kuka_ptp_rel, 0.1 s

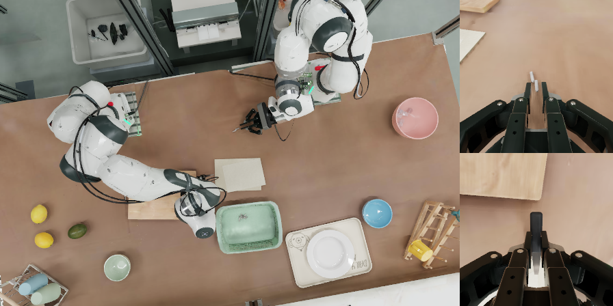R joints 33 33 7 -106 18 109 119, 340 -137 64, -57 0 -82, -82 1 57, 12. L joints -122 26 46 -164 -165 114 159, 124 99 32, 6 -86 -50, -100 -7 0, 16. Camera 344 -4 1380, -7 1 -100, 18 98 0

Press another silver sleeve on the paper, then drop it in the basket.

R: GRIP(0.0)
L: PTP_REL {A1 0.05, A2 0.15, A3 -0.11, A4 0.23, A5 -0.05, A6 0.10, A7 -0.09}
L: GRIP(15.5)
